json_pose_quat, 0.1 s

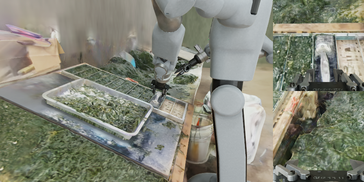R 299 -338 160, 77 22 -59, 27 -96 -1, 102. L 334 28 115, 23 -66 -72, -96 -2 -29, 39. Camera 103 1061 437, 31 -91 -27, -95 -33 0
{"right": {"position": [0.299, -0.338, 0.160], "rotation": [0.064, -0.885, -0.119, -0.446], "gripper": 0.102}, "left": {"position": [0.334, 0.028, 0.115], "rotation": [0.147, 0.625, -0.683, 0.347], "gripper": 0.039}}

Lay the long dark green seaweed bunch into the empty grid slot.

{"left": {"position": [0.334, 0.029, 0.113], "rotation": [0.146, 0.626, -0.684, 0.344], "gripper": 0.040}}
